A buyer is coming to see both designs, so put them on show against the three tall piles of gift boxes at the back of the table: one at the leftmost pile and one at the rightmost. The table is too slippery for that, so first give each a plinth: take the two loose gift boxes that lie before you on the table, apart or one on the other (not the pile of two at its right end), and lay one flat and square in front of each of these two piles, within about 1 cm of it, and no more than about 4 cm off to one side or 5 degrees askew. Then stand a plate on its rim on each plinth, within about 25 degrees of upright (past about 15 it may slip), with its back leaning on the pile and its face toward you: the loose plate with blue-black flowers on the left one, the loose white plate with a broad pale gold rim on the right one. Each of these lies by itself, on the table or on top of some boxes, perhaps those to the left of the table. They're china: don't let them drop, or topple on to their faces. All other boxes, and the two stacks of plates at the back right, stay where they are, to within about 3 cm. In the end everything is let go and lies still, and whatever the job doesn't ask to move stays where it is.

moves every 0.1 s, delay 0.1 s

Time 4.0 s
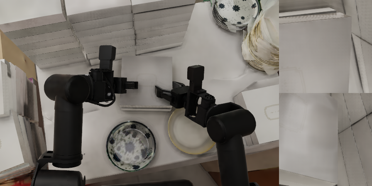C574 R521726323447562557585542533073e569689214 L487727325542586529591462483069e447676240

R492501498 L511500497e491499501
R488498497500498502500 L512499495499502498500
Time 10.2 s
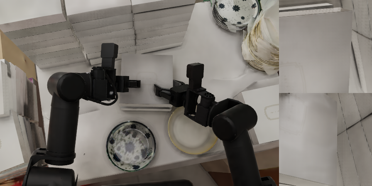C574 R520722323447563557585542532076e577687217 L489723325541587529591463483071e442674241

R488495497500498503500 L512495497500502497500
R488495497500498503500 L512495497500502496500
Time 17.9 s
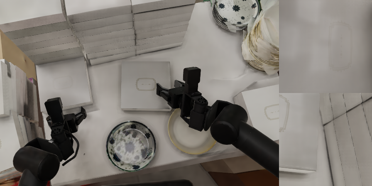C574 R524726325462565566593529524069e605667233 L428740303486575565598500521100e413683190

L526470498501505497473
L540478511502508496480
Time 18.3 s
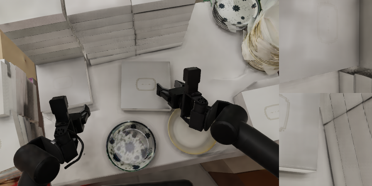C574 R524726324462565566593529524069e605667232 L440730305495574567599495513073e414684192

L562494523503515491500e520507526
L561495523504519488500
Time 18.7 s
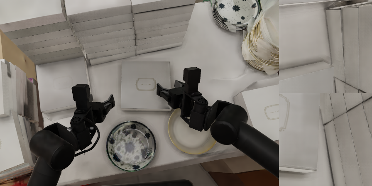C574 R524726324462565566593529524069e605667232 L463728314520569570598481491073e419686201

L548496520506524487500
L533498515504517491500
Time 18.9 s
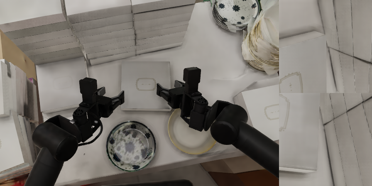C574 R524726324462565566593529524069e605667232 L476726320544560566590470468073e418684209

L521501508502511495500
L511500504501506497500
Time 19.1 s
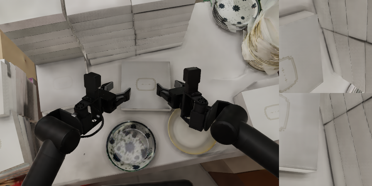C574 R524726324462565566593529524069e605667232 L481726323553557563585466459073e418683213

L504501501
Le504502499
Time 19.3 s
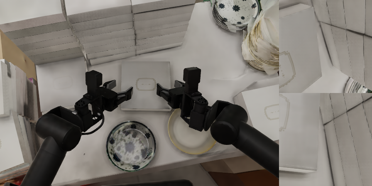C574 R524726324462565566593529524069e605667232 L483726324557554561582465455073e419682215

L502501499e504502498
hold
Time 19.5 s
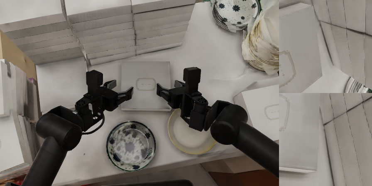C574 R524726324462565566593529524069e605667232 L484726324557555561582465455073e419682215

hold
hold
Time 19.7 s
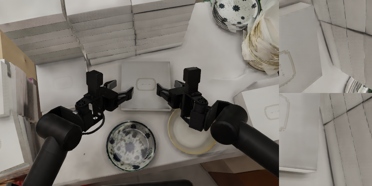C574 R524726324462565566593529524069e605667233 L484726324557555561582465455073e420683215

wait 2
R500503500496499501500 L501505499498499500500
R500507500492499501500 L501510499495499500500
R500510503484500501500 L503517498492499500500
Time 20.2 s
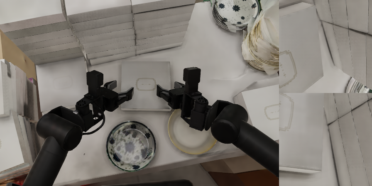C574 R524728323461568562592531523069e604667233 L484728323557556560582464456073e420683215

R499514503477499501500 L504521500490498501500
R499512507480499501500 L506520500492498501500
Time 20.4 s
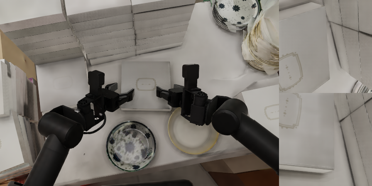C574 R524732322461577550592535519069e602666237 L485732323557560557582461459073e422683217

R499512508483500501500 L507516500495499500500
R496511505490500501500 L508512498
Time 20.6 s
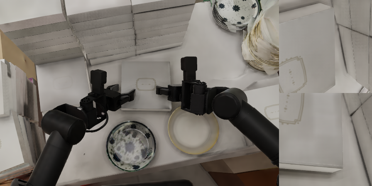C574 R523734323460582541592537516069e599665242 L485735323556562555583459462073e424683219

R494508505497500500500 L509507498
R492506500 L511502498500501499500
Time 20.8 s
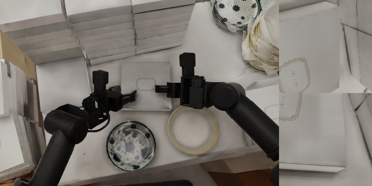C574 R523738324460585533592539512069e595665246 L487737323556563554583458463073e426683219

R490502499500499501500 L511501497500502499500
R490499500 L510499497
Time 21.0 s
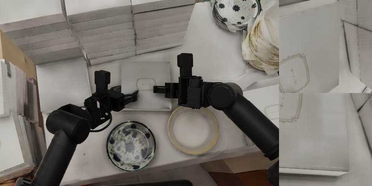C574 R521739324460585533591539512069e593665246 L489737323556563553583458463073e427683220

R488498499500498502500 L513498496500502498500
R485497498500498502500 L513495495500502498500
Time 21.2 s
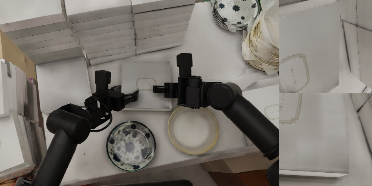C574 R521739324460585533591539512070e593665247 L489737323556563554583458463073e427683220

R483495497500498503500e492505500 L514492495500502498500
R483492496500497503500 L514487495500502498500
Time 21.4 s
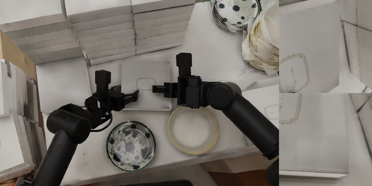C574 R520739324460585533592538512071e592666247 L489737323555564554583459463074e427684220

R483489496500498504500 L514482495500503497500
R484484497500498503500 L514482496500503496500
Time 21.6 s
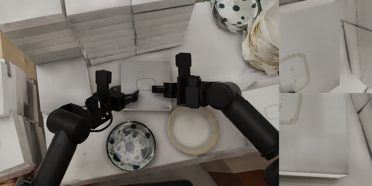C574 R520738324460586533592538513072e592666246 L488736323555564553584460463075e427683220

R485481497500498503500 L514485497500502496500
R485483498500498504500 L514488498500502496500
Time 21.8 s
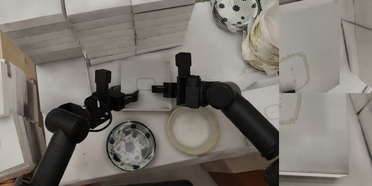C574 R520737324460586533592538512072e592666246 L489735322555564553583459463075e426683220

R484485498501497504500 L513491498501502496507e497498503
R485488498501497503500 L514492497500502497500e497498503
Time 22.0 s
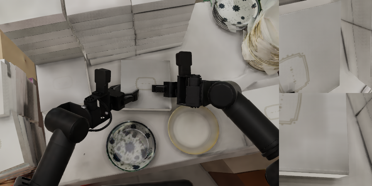C574 R520735324460586532592538512072e593666246 L488734323555564553583459463075e426683220

R485491497500498503500 L514494495500503498500
R485492498500498504500 L514494495500503497500
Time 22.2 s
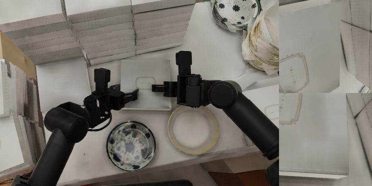C574 R520734324460586533592538512072e593666246 L488733323555564553583459463075e425683220

R485492498500498504500 L514494495500503497500
R485492498500498503500 L514494496500503497500
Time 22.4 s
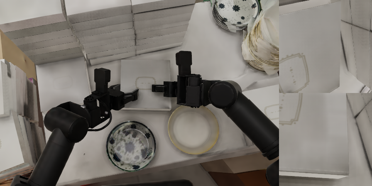C574 R520734324460586533592538512072e593666246 L488733323555564553583459463075e425682221

R486492498500498503500 L515494495500503497500
R485493498501498504500 L514495495500502497500
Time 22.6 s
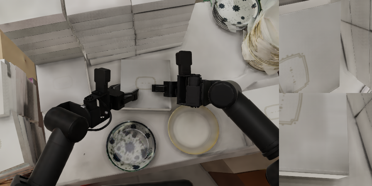C574 R520734324460586532592538512072e593666246 L488733323555564553583459463075e425682221

R485493498501498504500 L514495495500502497500
R486493498500497503500 L515495495500503496500
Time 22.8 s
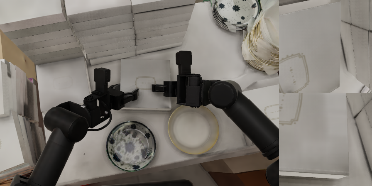C574 R520734324460586533592538512072e593666246 L488733323555564553584459463075e425682221

R486493498500497503500 L515494495500503496500
R485492498500498504500 L514495495500502497500
